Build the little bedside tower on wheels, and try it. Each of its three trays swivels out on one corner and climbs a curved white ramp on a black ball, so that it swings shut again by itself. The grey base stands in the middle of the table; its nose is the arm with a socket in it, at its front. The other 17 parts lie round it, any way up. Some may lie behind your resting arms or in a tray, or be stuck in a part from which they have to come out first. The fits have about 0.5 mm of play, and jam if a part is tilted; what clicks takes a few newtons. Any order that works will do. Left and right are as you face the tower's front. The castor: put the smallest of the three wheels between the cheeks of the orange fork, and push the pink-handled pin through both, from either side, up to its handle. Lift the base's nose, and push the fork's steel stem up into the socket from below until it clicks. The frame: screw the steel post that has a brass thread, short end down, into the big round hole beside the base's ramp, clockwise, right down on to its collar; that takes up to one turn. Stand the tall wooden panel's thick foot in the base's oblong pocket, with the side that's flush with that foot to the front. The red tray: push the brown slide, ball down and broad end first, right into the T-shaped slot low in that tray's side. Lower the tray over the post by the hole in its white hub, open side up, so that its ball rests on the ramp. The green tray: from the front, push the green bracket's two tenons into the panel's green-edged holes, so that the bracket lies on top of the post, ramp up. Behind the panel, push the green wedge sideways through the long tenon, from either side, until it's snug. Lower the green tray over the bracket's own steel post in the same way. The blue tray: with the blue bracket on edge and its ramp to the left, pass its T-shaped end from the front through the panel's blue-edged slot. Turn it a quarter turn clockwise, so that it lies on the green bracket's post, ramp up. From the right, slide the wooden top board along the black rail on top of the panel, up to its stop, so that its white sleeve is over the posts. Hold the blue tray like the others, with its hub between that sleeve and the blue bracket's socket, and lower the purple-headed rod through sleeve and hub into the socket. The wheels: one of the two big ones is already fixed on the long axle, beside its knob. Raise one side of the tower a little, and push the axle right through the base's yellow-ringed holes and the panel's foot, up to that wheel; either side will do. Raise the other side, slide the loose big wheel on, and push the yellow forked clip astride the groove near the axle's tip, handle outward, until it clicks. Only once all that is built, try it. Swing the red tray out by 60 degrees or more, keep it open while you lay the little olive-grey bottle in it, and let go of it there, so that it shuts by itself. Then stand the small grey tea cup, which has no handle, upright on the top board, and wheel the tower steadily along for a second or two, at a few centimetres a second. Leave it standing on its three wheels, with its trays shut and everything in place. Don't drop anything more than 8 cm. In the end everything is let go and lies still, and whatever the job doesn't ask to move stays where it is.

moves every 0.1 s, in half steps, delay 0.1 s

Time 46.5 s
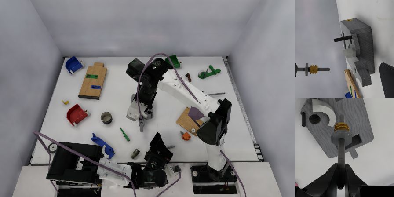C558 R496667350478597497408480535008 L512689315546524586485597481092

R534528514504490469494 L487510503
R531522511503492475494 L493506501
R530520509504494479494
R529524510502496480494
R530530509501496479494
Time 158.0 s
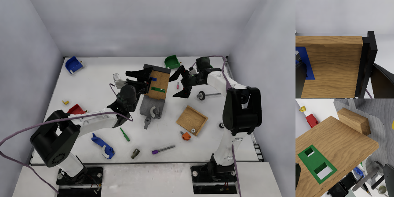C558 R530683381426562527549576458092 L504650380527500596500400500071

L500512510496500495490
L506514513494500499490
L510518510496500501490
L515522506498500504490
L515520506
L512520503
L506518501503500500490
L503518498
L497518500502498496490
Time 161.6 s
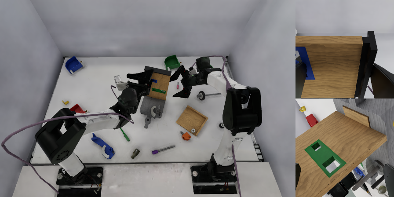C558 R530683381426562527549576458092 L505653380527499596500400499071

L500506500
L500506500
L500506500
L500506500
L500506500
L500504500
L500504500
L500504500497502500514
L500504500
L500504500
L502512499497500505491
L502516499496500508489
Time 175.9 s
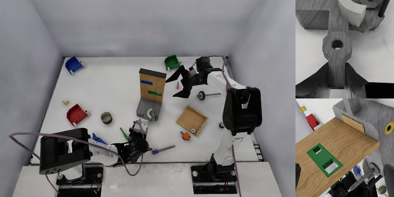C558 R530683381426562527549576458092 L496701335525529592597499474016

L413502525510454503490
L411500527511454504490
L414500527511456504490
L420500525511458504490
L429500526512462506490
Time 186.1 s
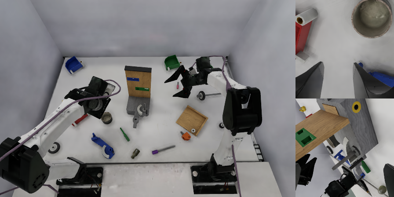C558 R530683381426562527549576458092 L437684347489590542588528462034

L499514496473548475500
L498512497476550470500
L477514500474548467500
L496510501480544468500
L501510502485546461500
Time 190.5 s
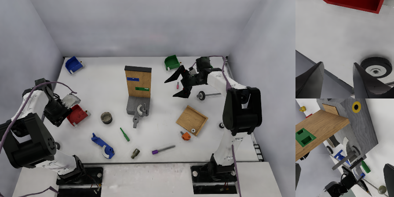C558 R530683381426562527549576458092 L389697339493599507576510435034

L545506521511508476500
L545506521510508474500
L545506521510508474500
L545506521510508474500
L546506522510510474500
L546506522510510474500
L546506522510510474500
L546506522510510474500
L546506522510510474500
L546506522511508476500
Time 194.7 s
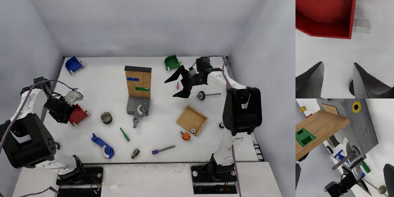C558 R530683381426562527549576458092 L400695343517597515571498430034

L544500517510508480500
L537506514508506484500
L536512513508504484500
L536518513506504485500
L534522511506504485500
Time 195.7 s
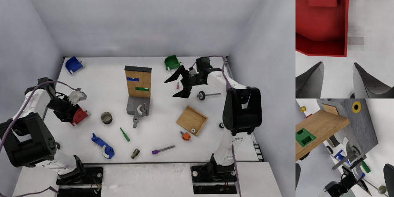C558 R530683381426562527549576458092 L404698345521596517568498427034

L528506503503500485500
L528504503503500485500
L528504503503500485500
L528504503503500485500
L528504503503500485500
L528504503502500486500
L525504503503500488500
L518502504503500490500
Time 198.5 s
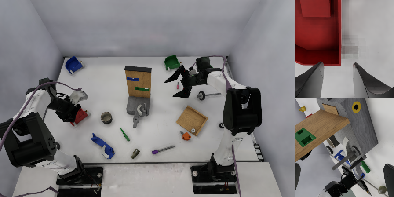C558 R530683381426562527549576458092 L407698346527595519568495427034

L506500501
hold
hold
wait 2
L501514504498500504500
L503528508498498507500
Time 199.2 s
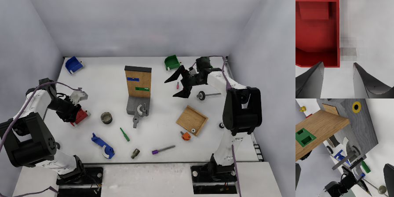C558 R530683381426562527549576458092 L407698346528594519568495427034

L507540512499498506500
L507544515499498506500
L501540517501498507500
L498536517502498509500
L496528514502498509500
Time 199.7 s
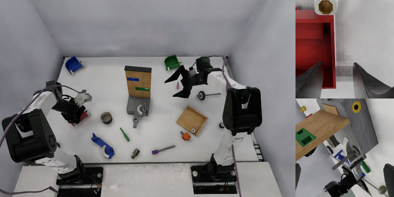C558 R530683381426562527549576458092 L411705347529594518567493426034

L493522511502498509500
L489514509501498507500
L488508507501498507500
L491504505499498506477
L497502502500500503477
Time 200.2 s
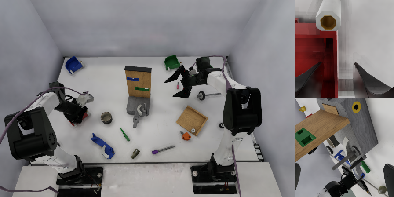C558 R530683381426562527549576458092 L412708349528594519568495426030

L497502502500500503473
L496502501500500503488
L496502501500500503495
L496502501
L496502501
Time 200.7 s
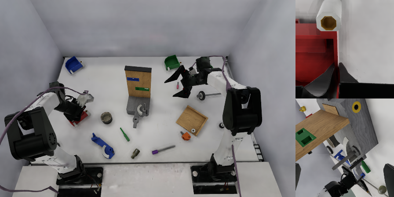C558 R530683381426562527549576458092 L412708349528594520568495427003

L496502501
L491472507502500506498
L484442512505498509498
L484426512505498509498
L486414511505498509498
L490412503506500508498
L493416495502500506498
L494436492
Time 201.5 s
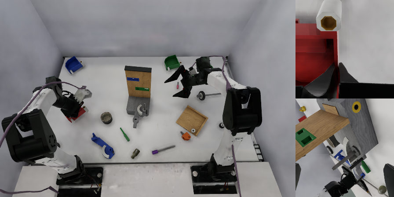C558 R530683381426562527549576458092 L410700351527594521568497427003

L495452494
L497472492
L498480494500500503498
L499486496
L501490494501500502498
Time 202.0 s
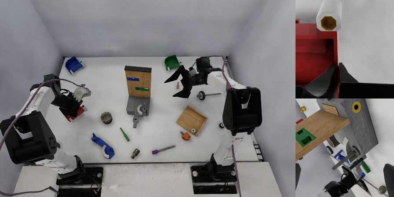C558 R530683381426562527549576458092 L411697350527594519568495427003

L502496493500500500498
L502496493
L502494496
L502492499
L502492499
L500490500
L500490500
L500490500
L500490500
L500490500
L500490500
L500490500
L500490500
L500490500
L500490500
L500492500
L500494500
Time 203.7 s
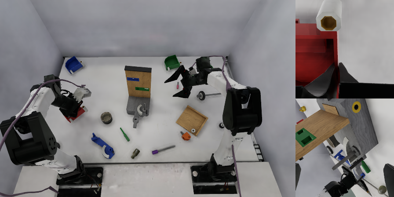C558 R530683381426562527549576458092 L411697349527594519568495427003

hold
hold
hold
R516504508514498492484
R532506518528498481484
R548510526540496471471
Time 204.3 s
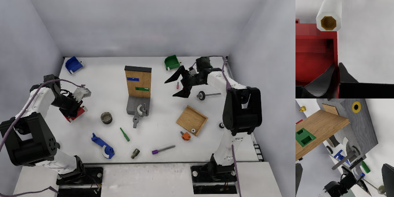C558 R531683381427562527550576459083 L411696349527594520568496427003

R559508530550496466482
R570504534553496461472
R575500537556498458484
R578498540557498455489
R579498539554496455500
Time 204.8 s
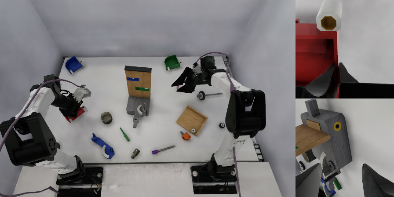C558 R539685385437567540564574479045 L411696349527594519568495427003

R583498541551498452500
R585498543550498450500
R582506542549498449500
R580508544550498448500
R569512542545498454500
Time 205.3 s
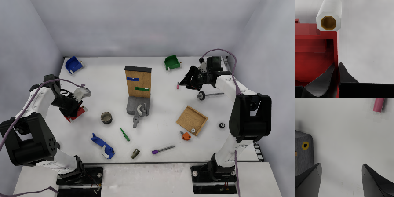C558 R551686390452568555581559498045 L411696349527594519568496427003

R558512541540498461500
R551508542537498466500
R548506541536500469500
R552518546540500463500
R557532549543500458500
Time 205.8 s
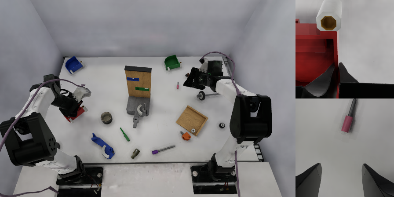C558 R558691394463566565590542510045 L411696349527594520568496427003

R561538551547500453500
R562540553549500449500
R561542554547502450500
R555536551542504454500
R546520545537504463500
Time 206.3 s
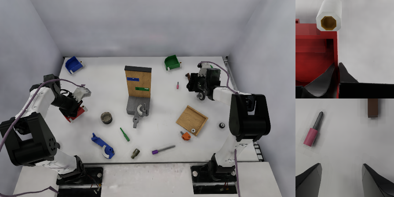C558 R565700399474558577597517519045 L411696349527594520568496427003

R533506545529504475500
R525500544522504483500
R517502540516504488500
R514504537513504490500
R513500539511504491500
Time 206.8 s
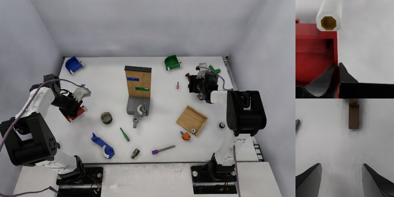C558 R569705403480553583598504521045 L411696349527594520568496427003

R512492544512504493500
R510488545513504494500
R510488538513504494500
R509488531512504493500
R509488528511504494500
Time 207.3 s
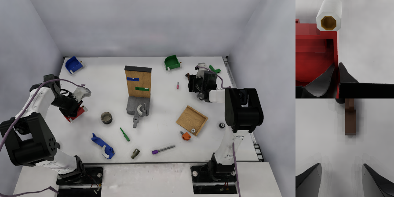C558 R569706406481552583598503520045 L411696349527594520568496427003

R510486525511504494500
R508486527511504494500
R509486524511504494500
R509488524511504494500
R507486525511504494500
R507488525509504495500
R506488523509504495500
R506488523509502495500
R506488523509502495500
R506490523509502495500
R506488523509502495500
R505490522509502495500
R505488522509502495500
R505488522509502495500
R505488522509502495500
R505488522509502495500
R506494543512504493500
R507502563514506492500
R502512567512506496500
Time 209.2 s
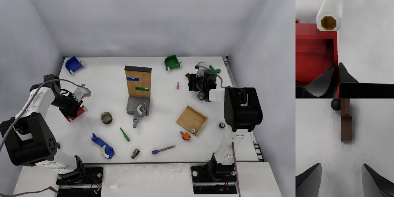C558 R570706410483550585598501519045 L411696349527594519568495427003

R499518557509506498500
R499516544506504501500
R499510541506504501500
R499502534506504501500
R500504526
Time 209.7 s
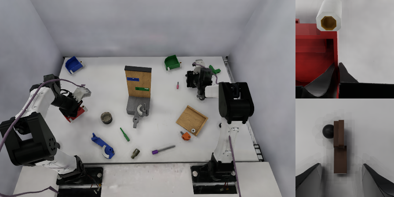C558 R569710418484548586598499518045 L411696349527594519568495427003

R498504514
R499504508
R500506497498502501477
R499508488494498502478
R499510488494498502463
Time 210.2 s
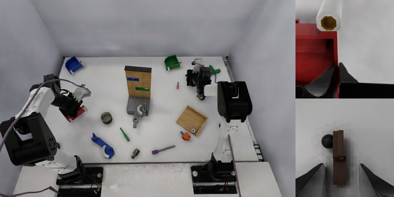C558 R569710421485547587598498518031 L411696349527594519568495427003

R499510488496500501477
R499510488496500501487
R501510489496500501488
R501510489496500501488
R500508490496500501488
R501480494498502501490
R504450502501504502490
R503434500
R502418499
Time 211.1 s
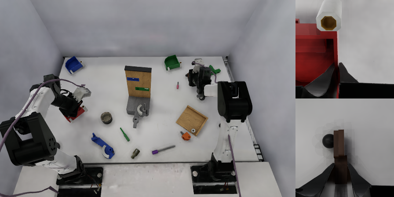C558 R569710421485548586598498518013 L411696349527594519568495427003

R503404500
R501400502506504501490
R503422500
R503448498
R501474492498502501490
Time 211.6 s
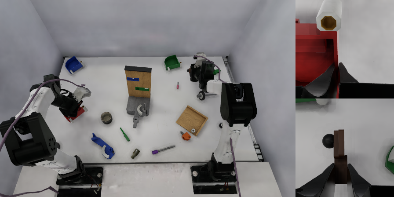C558 R569699422485547587598498518013 L411696349527594519568495427003

R500486490
R500488490497500502490
R499490488
R497492490497498502490
R500490490
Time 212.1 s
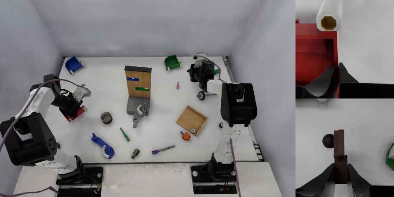C558 R569700421485548586598498518013 L411696349527594519568495427003

R500490490
R498488491
R499488493
R499488493
R499486493
R499488493
R499486493
R499486493
R499486493
R499486493
R499486493
R499486493
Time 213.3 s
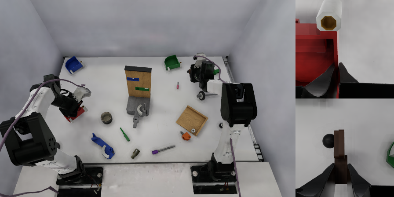C558 R569700420485550585598499518013 L411696349527594519568495427003

R501486494
R500486497
R500492497
R500494497
R500494497
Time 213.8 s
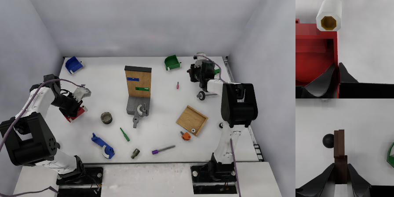C558 R569699420484549585598499519013 L411696349527594519568496427003

R500494497
R500494497
R502494496
R502494496
R500496497
hold
R500504497
R502504496
R488504491
R474506490498496501490
R448508480496494501490
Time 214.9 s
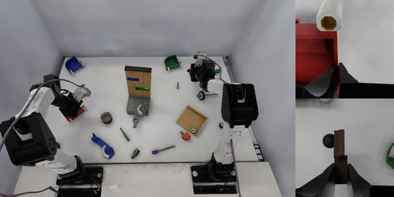C558 R569698420484549586598499519013 L411696349527594519568496427003

R424510471494490499490
R433510474494492499490
R434512471494492499490
R439514471493496501490
R431520468492496499490
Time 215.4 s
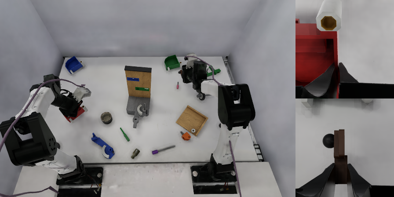C558 R555698417476550583596499528013 L411696349527594519568496427003

R422518465492494499490
R415518463492492499490
R426518464490494500490
R452516474492498499490
R470526481493502498490
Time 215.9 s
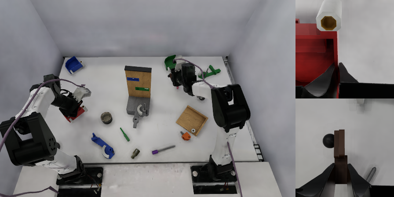C558 R538699411468553579593500537013 L411696349527594519568496427003

R480532488496504498490
R483538488496504498490
R488538491496504498490
R495544494496504498490
R502546499497506500490
